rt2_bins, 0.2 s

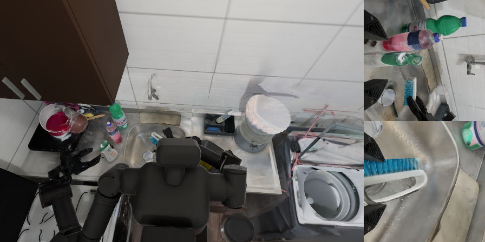R 422 133 136, 44 51 -74, 65 -75 -13, 68. L 227 481 344, 76 -44 -47, -50 -86 0, 66. Camera -188 -29 1452, 52 2 -85, 7 -100 2

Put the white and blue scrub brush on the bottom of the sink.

0 123 122 100 111 138 159 186 128 128 128 128 128 128 92
